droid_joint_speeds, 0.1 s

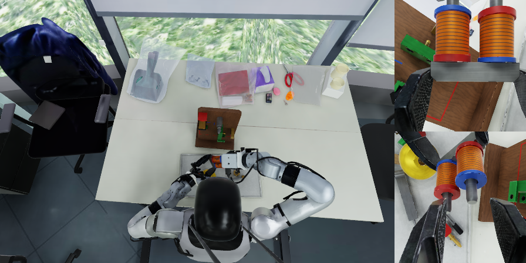R joints -131 -81 106 -38 70 31 28, 240 -52 179, 25 51 -83, 94 7 32, 37. L joints -2 45 -33 -38 26 8 -2, 244 9 128, 69 -72 -7, -46 -37 -81, 64. Camera -33 51 1038, 41 2 -91, 4 -100 -1

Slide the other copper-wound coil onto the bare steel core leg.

[-0.10, -0.16, -0.01, -0.03, -0.03, 0.03, 0.18, 0.56, 0.00, 0.00, 0.02, -0.02, -0.02, -0.02, -0.01, 0.41]
